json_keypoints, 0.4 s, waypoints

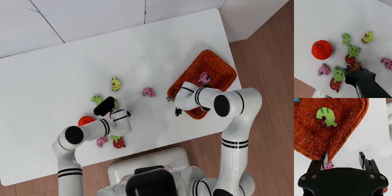R 308 -187 138, 1 0 -100, -95 31 -1, 62. L 311 66 31, 10 5 -99, 45 -90 0, 50. Camera 198 -24 1417, 13 -3 -99, -22 -97 0
{"right": {"points": [307.4, -187.1, 257.7, 346.9, -200.0, 138.0, 269.1, -174.4, 137.5]}, "left": {"points": [299.4, 59.7, 149.9, 326.6, 34.3, 30.5, 295.3, 97.2, 30.6]}}

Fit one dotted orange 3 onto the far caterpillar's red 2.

{"right": {"points": [306.7, -186.4, 257.6, 346.7, -199.4, 137.8, 268.0, -173.5, 137.3]}, "left": {"points": [300.8, 59.9, 147.1, 325.4, 40.5, 27.7, 299.0, 91.8, 27.9]}}
